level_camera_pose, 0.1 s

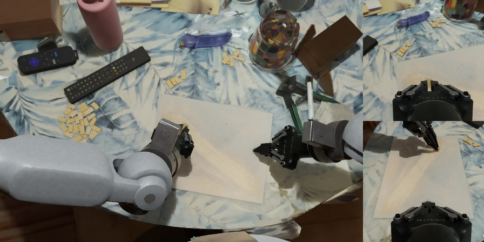R 172 1007 205, -57 81 10, 16 -1 99, 0. L 6 1001 261, 25 81 54, 91 0 -42, 9. Camera 1018, 0 96 27, 100 0 0
R543752301443581510516499599000 L502750315525581554591500458009

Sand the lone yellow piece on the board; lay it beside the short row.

R544752301443582509516500599000 L501750313525581554591500458000
